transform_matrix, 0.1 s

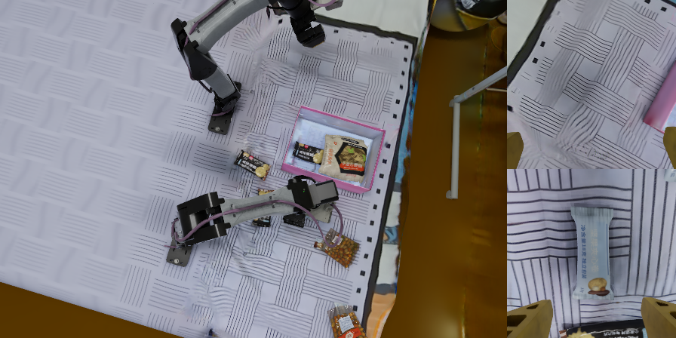R 329 -57 82, 15 -3 -99, 0 -100 3, 61. L 218 407 321, 44 26 -86, 51 -86 0, 94. Camera 215 -168 1097, -5 19 -98, 96 27 0
right matrix: 0.989 0.004 0.146 0.329 0.008 -1.000 -0.026 -0.057 0.146 0.027 -0.989 0.082; gripper: 0.061
left matrix: 0.736 0.512 0.443 0.218 0.442 -0.859 0.260 0.407 0.513 0.004 -0.858 0.321; gripper: 0.094

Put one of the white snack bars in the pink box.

right matrix: 0.986 0.004 0.166 0.329 0.002 -1.000 0.009 -0.055 0.166 -0.008 -0.986 0.091
left matrix: 0.736 0.512 0.442 0.218 0.442 -0.859 0.260 0.407 0.513 0.004 -0.858 0.321
